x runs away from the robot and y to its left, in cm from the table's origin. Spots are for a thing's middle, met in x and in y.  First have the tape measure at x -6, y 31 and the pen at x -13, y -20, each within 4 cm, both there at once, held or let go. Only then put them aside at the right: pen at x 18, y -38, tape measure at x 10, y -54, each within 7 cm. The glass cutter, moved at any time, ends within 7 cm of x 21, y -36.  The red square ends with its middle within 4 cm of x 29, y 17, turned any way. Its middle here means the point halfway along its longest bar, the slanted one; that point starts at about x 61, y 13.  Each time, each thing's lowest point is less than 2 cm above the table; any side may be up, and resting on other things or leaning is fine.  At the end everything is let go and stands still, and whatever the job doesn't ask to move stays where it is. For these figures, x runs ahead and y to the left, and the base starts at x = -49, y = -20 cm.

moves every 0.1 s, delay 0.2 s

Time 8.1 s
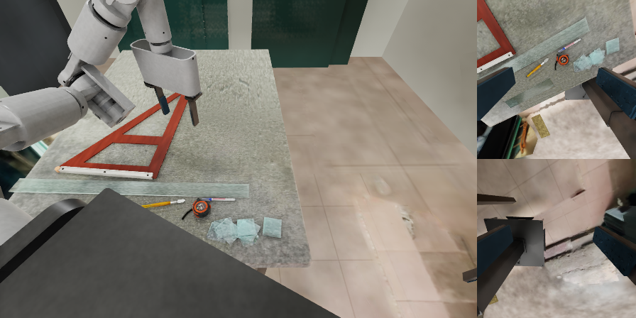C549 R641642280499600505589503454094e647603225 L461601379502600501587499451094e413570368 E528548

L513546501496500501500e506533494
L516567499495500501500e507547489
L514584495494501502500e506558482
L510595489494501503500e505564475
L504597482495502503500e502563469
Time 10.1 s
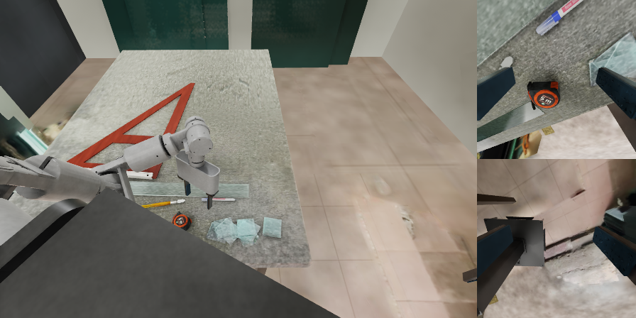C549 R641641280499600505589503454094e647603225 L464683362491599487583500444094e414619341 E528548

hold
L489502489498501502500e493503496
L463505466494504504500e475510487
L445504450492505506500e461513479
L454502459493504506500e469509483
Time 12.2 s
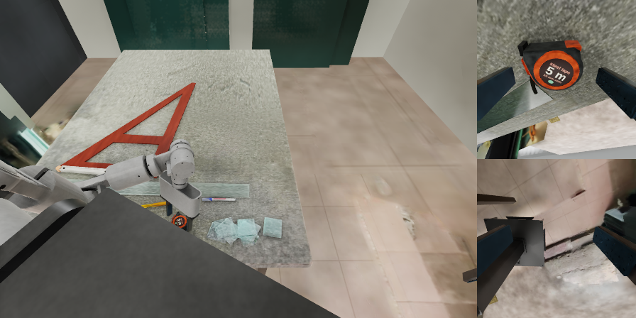C549 R641641280499600505589503454094e647603225 L446696346483596479580501440094e401625332 E528548

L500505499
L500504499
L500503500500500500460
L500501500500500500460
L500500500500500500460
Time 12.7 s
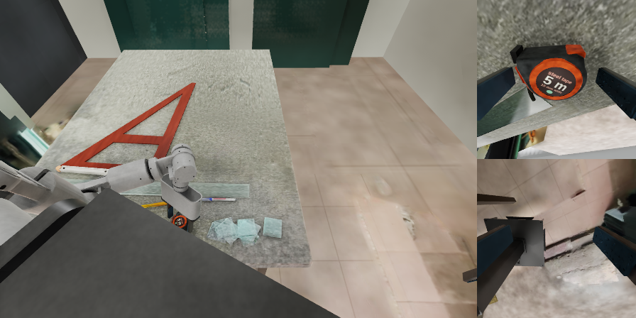C549 R641641280499600505589503454094e647603225 L446699346483596479580501440084e401626332 E528548

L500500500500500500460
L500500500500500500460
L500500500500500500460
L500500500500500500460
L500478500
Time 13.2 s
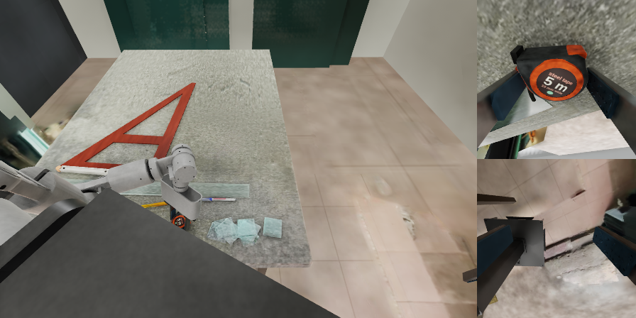C549 R641641280499600505589503454094e647603225 L446699346483596479580501440064e401625332 E528548

L500456500
L501471501
L500492501
hold
hold
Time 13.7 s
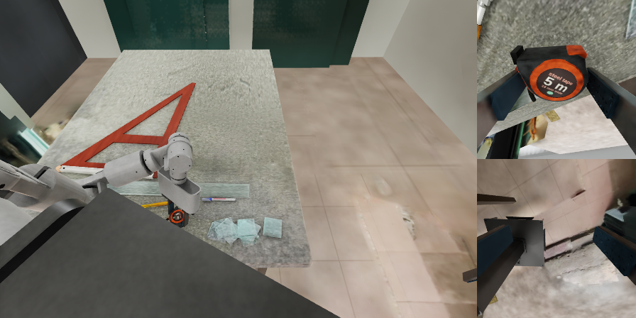C549 R641641280499600505589503454094e647603225 L447688346483596479580500440064e401624334 E528548

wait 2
L499500502e499500500
L497501508501499499490e498500500
L494501516502498498490e496500499
L490501524503498499490e496500499
L485501531504498499490e495500499
L479501536504498498490e493500497
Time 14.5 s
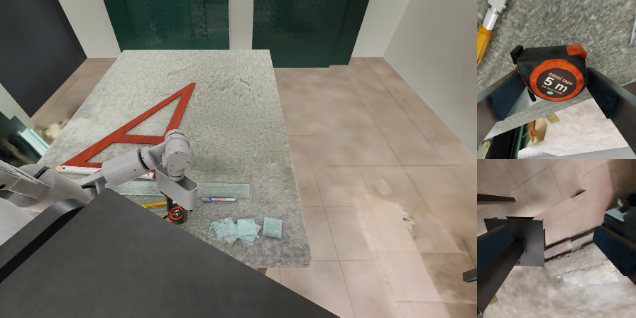C549 R641641280499600505589503454094e647603225 L444688352485597481581501441064e400624333 E528548

L472500540505497499490e492500497
L465500542506496500490e492499496
L457499542506496500490e491500495
L450498540505497500490e490500495
L441498537505497501490e490500494
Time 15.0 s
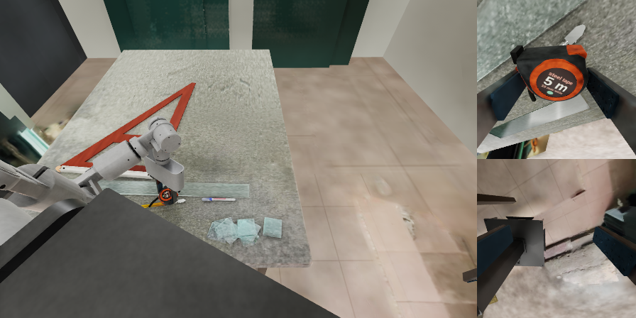C549 R641641280499600505589503454094e647603225 L428688374488599489583504445064e396624332 E528548

L434498532505496502490e490500493
L430498523504496503490e491500493
L425498515502497504490e492500493
L422498506501497504490e492500493
L423500496500497503490e493501492
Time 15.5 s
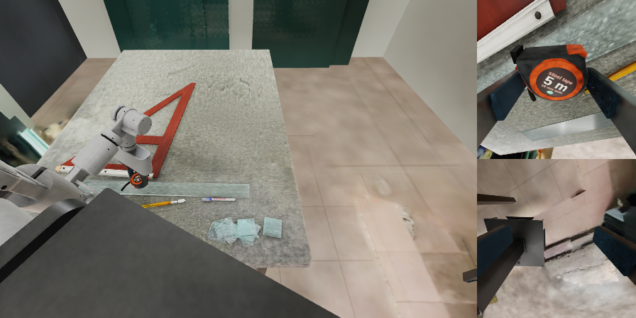C549 R641641280499600505589503454094e647603225 L387687389483599496586512450064e391624327 E528548

L423501487499497503490e493501491
L428502478498497503490e494501491
L433504470497498502490e495502492
L440506463495499501490e496502492
L448507459495498500490e496501493
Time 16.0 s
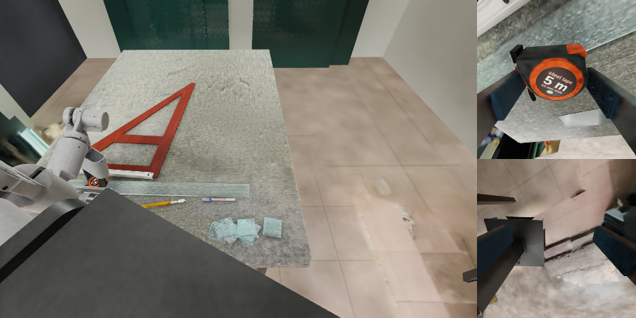C549 R641641280499600505589503454094e647603225 L352687381480598493587515452064e388624324 E528548

L454508457495499499490e497502493
L463509457495500498490e498501494
L470509457495499498490e499502495
L476509460495500498490e499502495
L482509464496501497490e499501496
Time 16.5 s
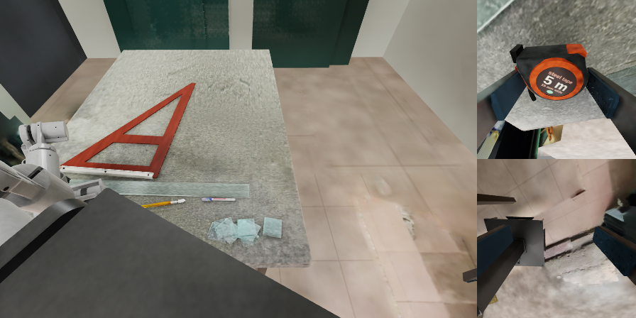C549 R641641280499600505589503454094e647603225 L328692356482597482587507451064e386625320 E528548

L487508469497500497490e500501497
L492507475497500498490e500501498
L495505482e500501498
L497503490499500499490e500500499
L499501496e498499501
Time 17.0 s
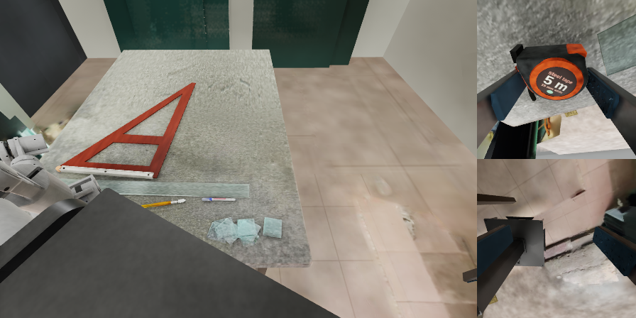C549 R641641280499600505589503454094e647603225 L323696342486596477587501450064e386626319 E528548

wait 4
L500501500
L500502500
hold
L500502500
L500503500
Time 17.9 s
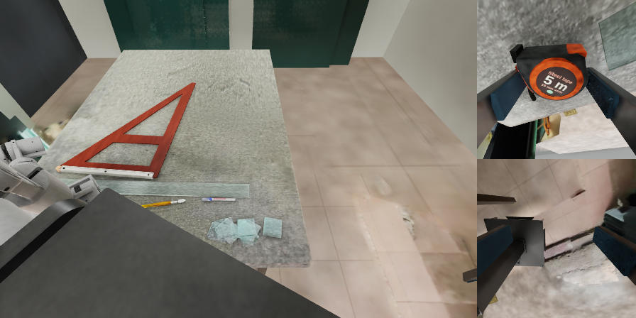C549 R641641280499600505589503454094e647603225 L322697342486596477587500450064e386626318 E528548

hold
hold
L500502500
L500502500
L500502500
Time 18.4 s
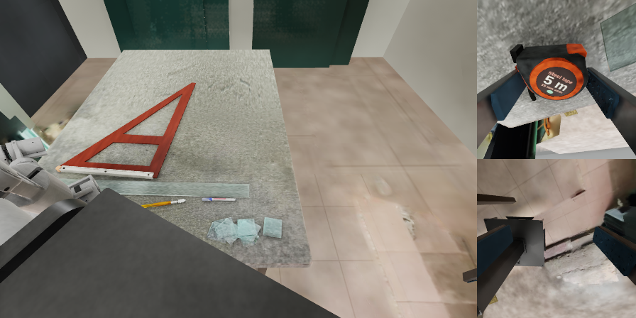C549 R641641280499600505589503454094e647603225 L322697342486596477587501450064e386626318 E528548

L500502500
hold
L500502500
L500503500
L500502500
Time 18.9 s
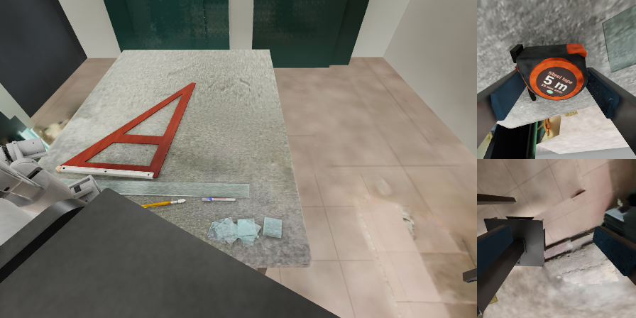C549 R641641280499600505589503454094e647603225 L322698342486596477587501450064e386626318 E528548

L500502500
L500502500
hold
L500502500
L500503500
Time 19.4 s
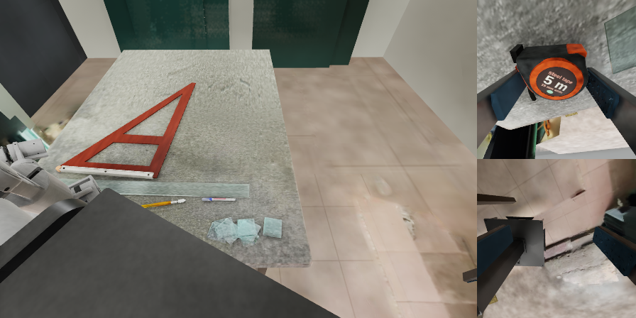C549 R641641280499600505589503454094e647603225 L322699342486596477587501450064e386626318 E528548

L500500500
L500500500
hold
L500500500
L501499500
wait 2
L500500500500500500519
L500499500500500500519
L500477500500500500515
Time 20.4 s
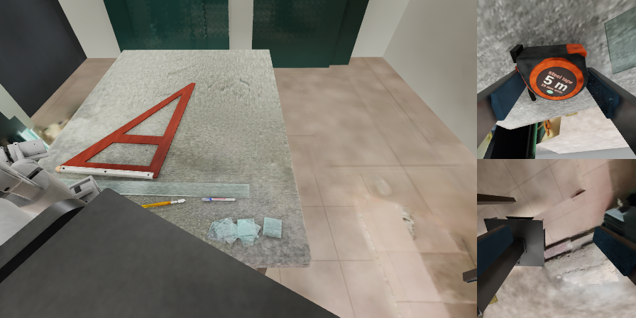C549 R641641280499600505589503454094e647603225 L322699342486596477587501450074e386626319 E528548

L500456500
L517456505500500500464
L535465509500500500464
L523482506500500500475
L506496502500500500488
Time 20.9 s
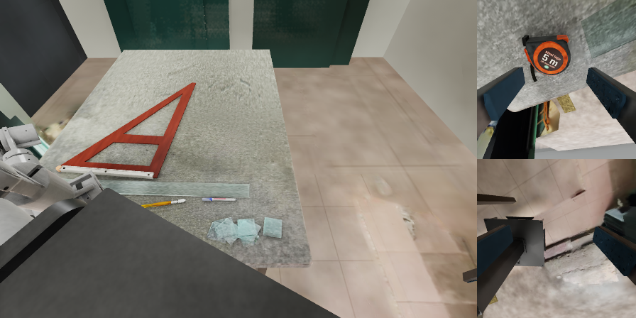C549 R641641280499600505589503454094e647603225 L330681344486596477586500450055e388625321 E528548

L500500500500499500495
hold
hold
hold
hold
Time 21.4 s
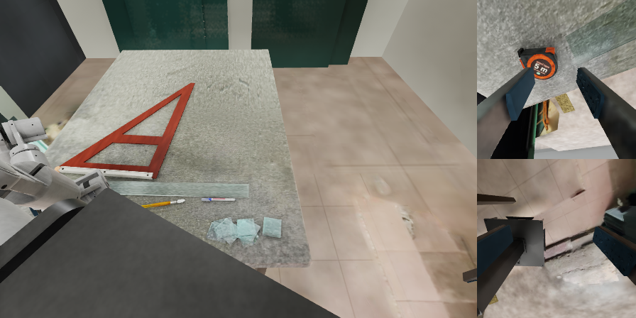C549 R641641280499600505589503454094e647603226 L332681344486596477586500450048e394627320 E529548

L509505506501503498500e504502499
L536517520504512493500e516508494
L573529536509523486500e531515487
L608534545513531479500e543518482
L635528544515535475500e550516479
L648514537517535474500e552513478
L643499525517531475500e549508478
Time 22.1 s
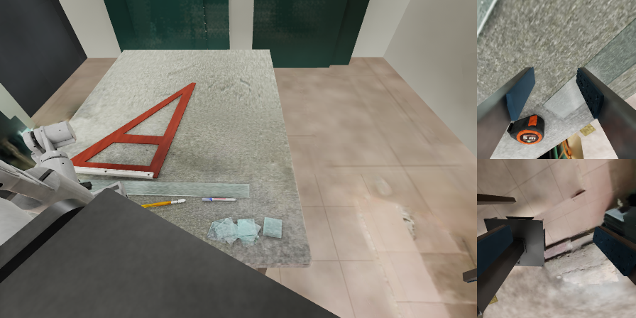C549 R641641280499600505589503454094e647603225 L383693364514599499549492413048e409632314 E529548

L621489514514525478500e539504482
L576489506509515486500e524501489
L529495501503506495500e509501495
L505499499
hold
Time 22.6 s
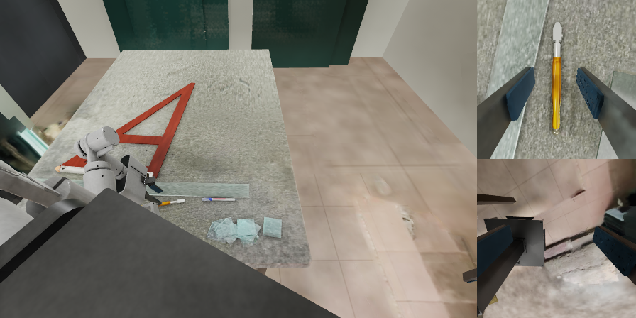C549 R641641280499600505588503453094e647603225 L426690370540591507518500402048e425635308 E529548

hold
hold
L499506500500499500485
L498512499500499500485
L497514498500499500493
L497514498
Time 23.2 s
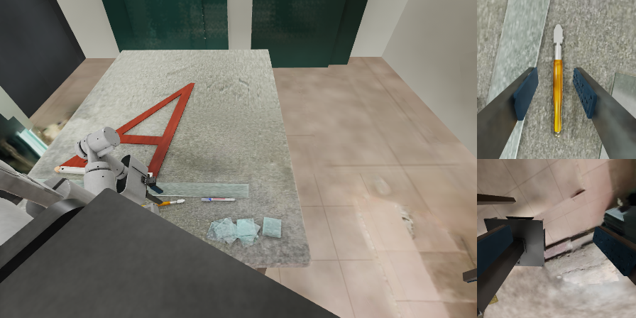C549 R641641280499600505589503454094e647603225 L425693370539592508519501402035e424635306 E529548

L498509499
L499510500
L500513500e505500499
L500512500e506499500
L501507500
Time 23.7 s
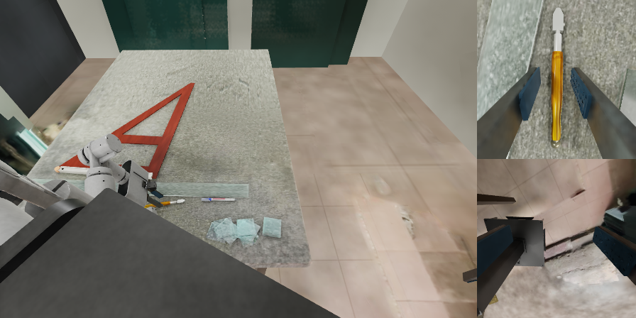C549 R641641280499600505589503454094e647603225 L424699369539592508519500402034e424636305 E529548

L500505500
L500503500500500500466
L500501500500500500466
L500500500500500500477
L500500500500500500486
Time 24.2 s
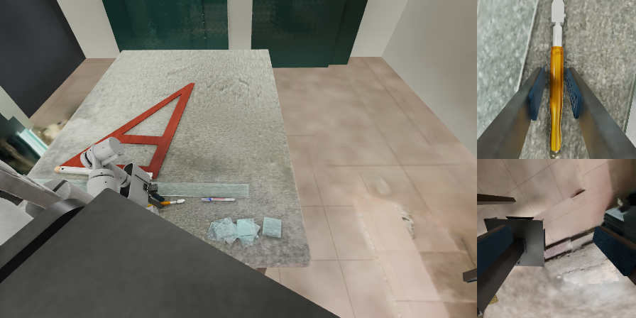C549 R641641280499600505589503454094e647603225 L424701370540591508519500402015e425635305 E529548

L500500500500500500486
L500500500500500500486
L500478500
L500455500
L507455518
L513463535
L508481523
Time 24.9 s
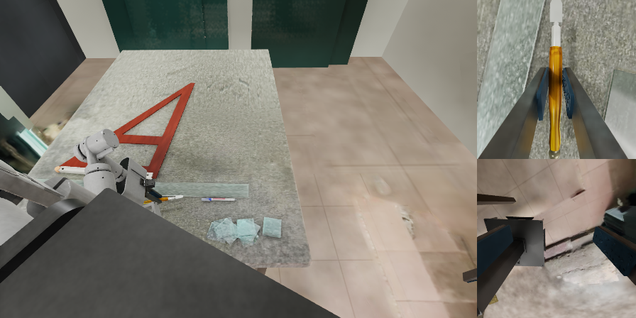C549 R641641280499600505589503454094e647603225 L425688372540592508520500402015e426634309 E529548

L502495507e506496508
Le505498502
hold
hold
hold
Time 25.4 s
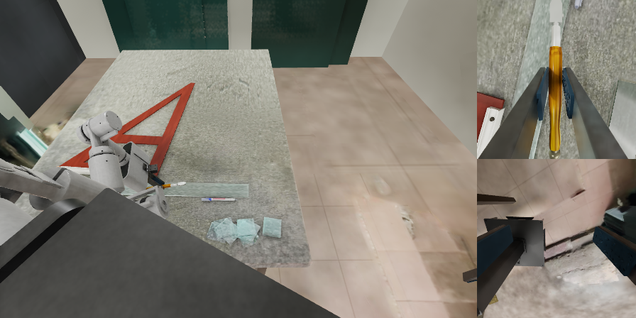C549 R641641280499600505589503454094e647603225 L427683378539592508519500402015e428631317 E529548

L505501505e501500501
L517504518501500499490e501498505
L534507533e502495511
L549510543501499498490e504492517
L562512547e505490521
L568514543500499499490e505488522
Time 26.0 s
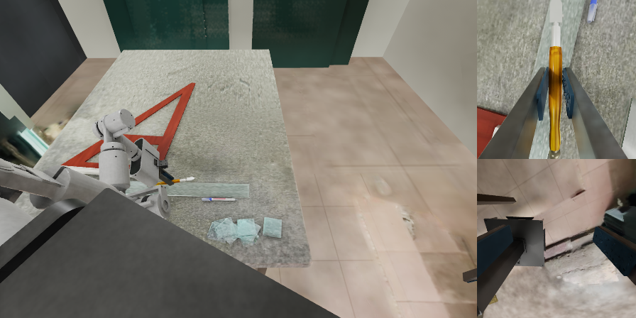C549 R641641280499600505589503454094e647603225 L440686390541591509521500402015e429629321 E529548

L570516537500498500490e506487523
L565517529500497501490e506486522
L554516521500496501490e506487520
L543516516500496502490e505488517
L529513510500497502490e504490513
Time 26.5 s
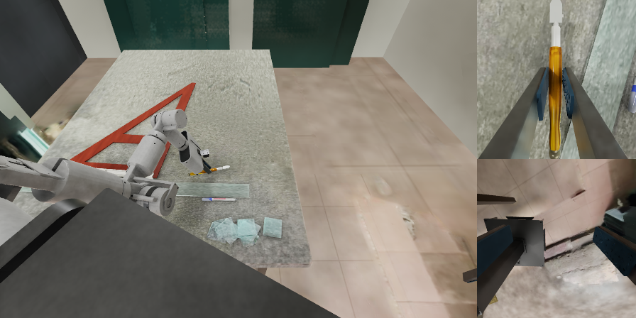C549 R641641280499600505589503454094e647603225 L478696409540591511527499404015e432622332 E529548

L516507506e503494507
L506502503e501498502
hold
hold
hold
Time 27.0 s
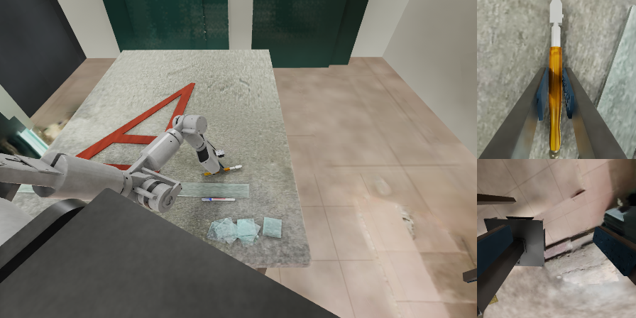C549 R641641280499600505589503454094e647603225 L484699411539591511529500404015e433619336 E529548

hold
L500501500
L500502500
hold
L500501500
L500502500
L500503500
L500503500
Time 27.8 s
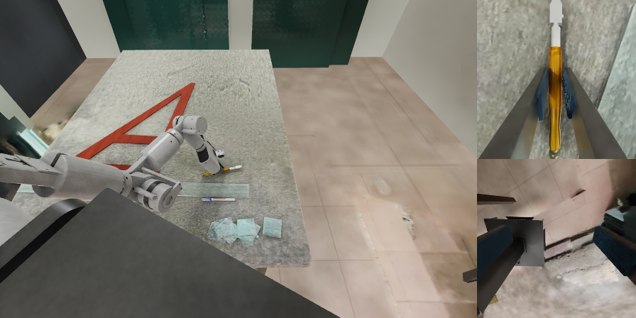C549 R641641280499600505589503454094e647603225 L484700411539591512529500404015e433619336 E529548

L500503500
L500503500
L500502500
L500502500
L500503500
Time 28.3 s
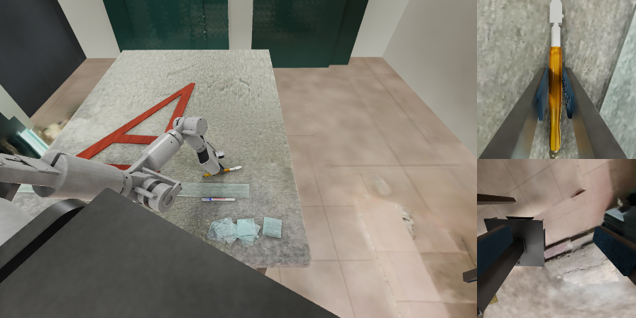C549 R641641280499600505589503454094e647603225 L484701411539591512529500404015e433619336 E529548

L500503500
L500500500
L500500500
hold
hold
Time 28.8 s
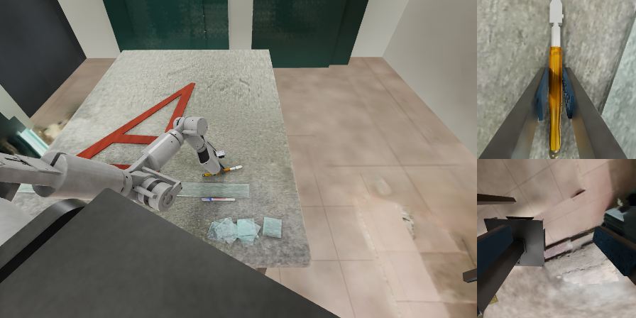C549 R641641280499600505589503454094e647603225 L484701411539591512529500404015e433619337 E529548

L500500500500500500516
L500499500500500500516
L500478500500500500511
L500456500
L500457482
L499466463
L499482474
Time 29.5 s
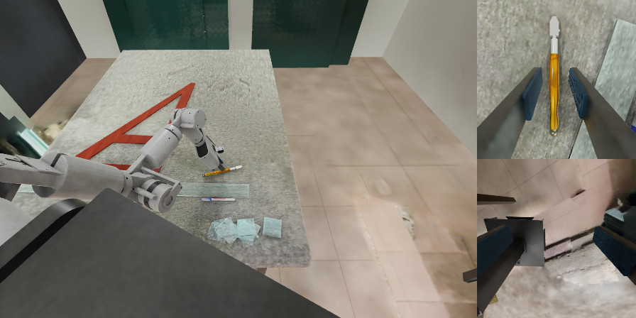C549 R641641280499600505589503454094e647603225 L484685407539591512529501404030e434621334 E529548

L500497493
hold
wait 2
L500506483500505501500e498506491
L500516447500518502500e492520470
L499523418499527501500e487527454
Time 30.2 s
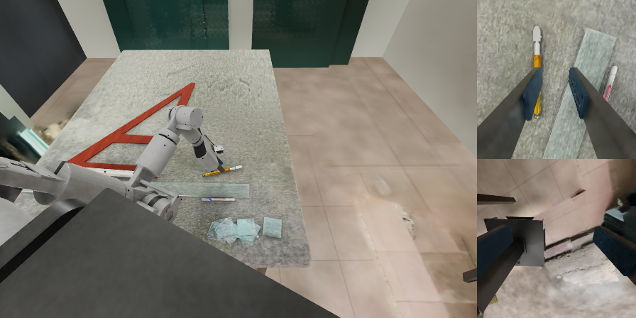C549 R641641280499600505589503454094e647603225 L484685396539592509521501402030e433627324 E529548

L499518429499521500500e489521460
L499508467499508500500e494509481
L500502493
hold
hold
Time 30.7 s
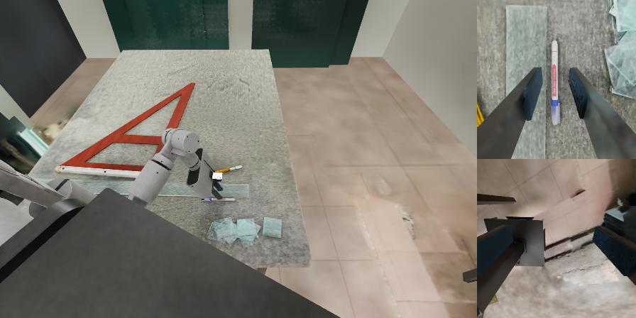C549 R641641280499600505589503454094e647603225 L483691374539592499498500400030e430634313 E529548

hold
L500506500
L500512499
L500514498
L500514498
L500510499e491502500
L499510500e489502501
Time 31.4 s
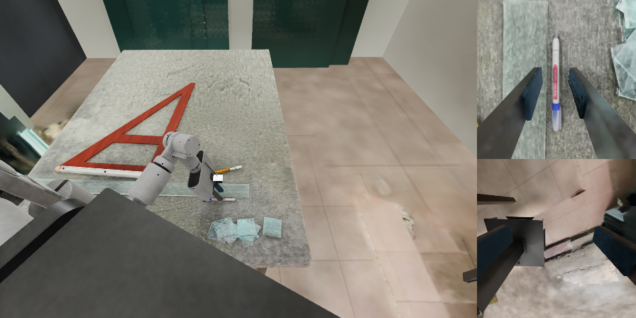C549 R641641280499600505589503454094e647603225 L484695374539592500499500400030e429634312 E529548

L499513500
L500509494
L500503488
L499501487
L499503492
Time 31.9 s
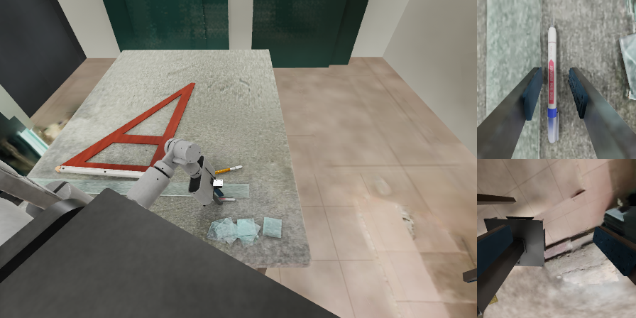C549 R641641280499600505589503454094e647603225 L484700371539592500498500400030e426635310 E529548

L500505498e492502500
L500504500500499500470e492501502
L499501500500500500470
L500500500500500500481
L500500500500500500492
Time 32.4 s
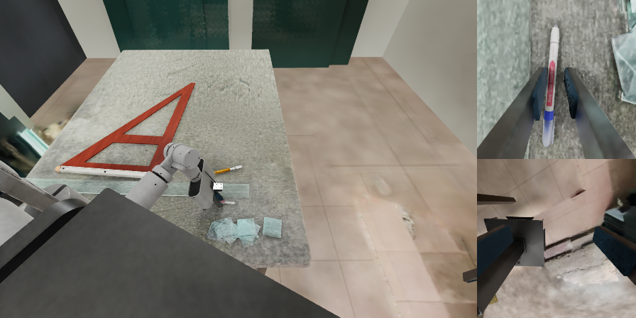C549 R641641280499600505589503454094e647603225 L484701370539592500499500400009e425636309 E529548

L500500500500500500492
L500500500500500500492
L500478500
L500456500
L490455486
L479464471
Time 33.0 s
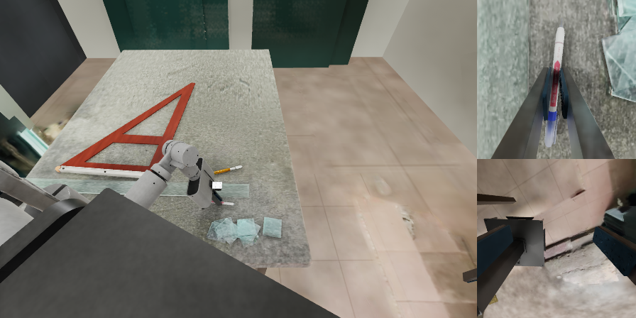C549 R641641280499600505589503454094e647603225 L483692369539592499499500400009e424636308 E529548

L485483479
L496497495
L500500499
hold
hold
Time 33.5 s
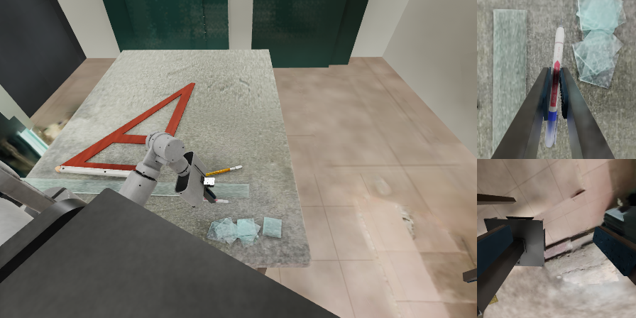C549 R641641280499600505589503454094e647603225 L478683362539592500499500400009e423637307 E529548

L503499502501501500492e498500503
L509496504503505499492e491499510
L516494506505511497492e482497519
L521493503505516497492e473493528
L521495495504519497492e466489535
L516500484502521498492e461484538
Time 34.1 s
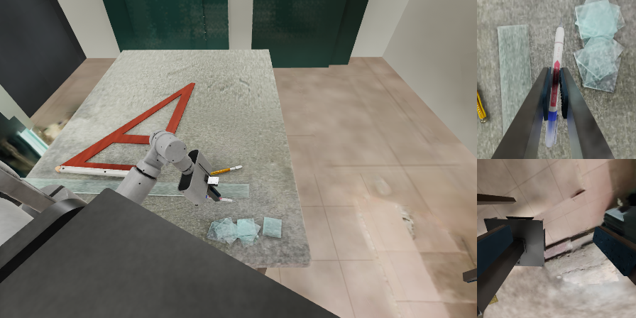C549 R641641280499600505589503454094e647603225 L485680363542591499484506401009e416634313 E529548

L506508472498520500492e459479539
L492516461494519502492e457473540
L475522454491516505492e457468538
L460525451487512508492e460464535
L446526453485508511492e464462530
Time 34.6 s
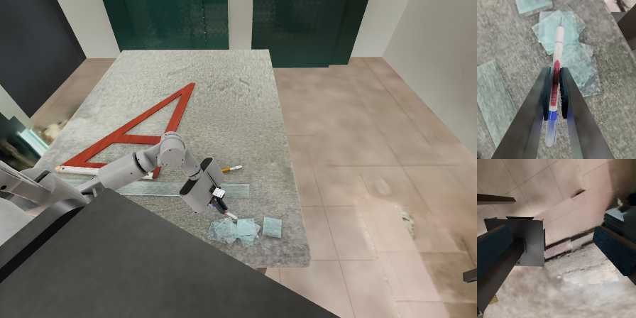C549 R641641280499600505589503454094e647603225 L485686346538590477450499413009e396623332 E529548

L440522458486503512492e467462525
L440516464487499511492e471465519
L446512472489497510492e476470514
L459507481492496508492e484478509
L475503490496497505492e491487505
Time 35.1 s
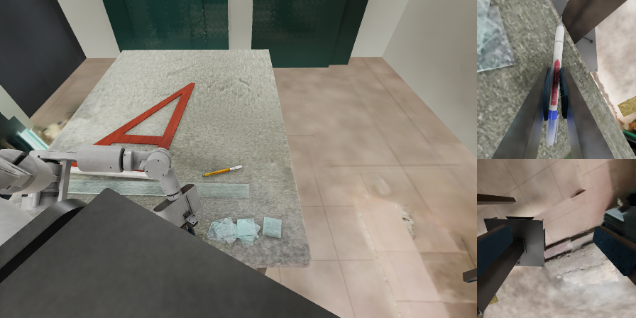C549 R641641280499600505589503454094e647603225 L456696324519586453450468420009e380606345 E529548

L491501497e498496502
L498500499
hold
hold
hold
